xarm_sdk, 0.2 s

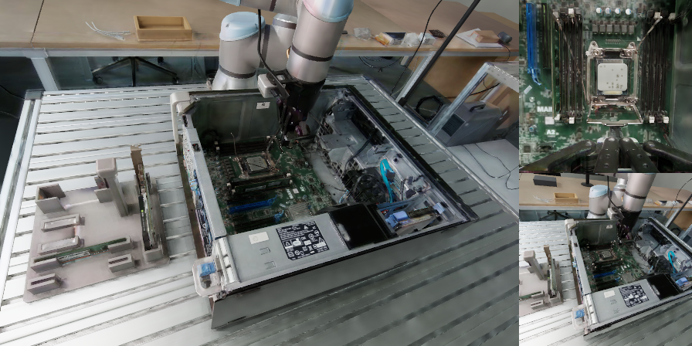R 333 10 99, -1 0 -100, -100 2 1, 0. Camera 724 -274 501, -57 35 -74, 35 92 17
arm.set_servo_cartesian([333.0, 10.1, 98.5, 179.6, 0.1, -91.4])
arm.set_gripper_position(0)

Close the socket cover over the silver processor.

arm.set_servo_cartesian([333.7, -6.0, 103.6, 179.8, 0.1, -91.4])
arm.set_gripper_position(2)
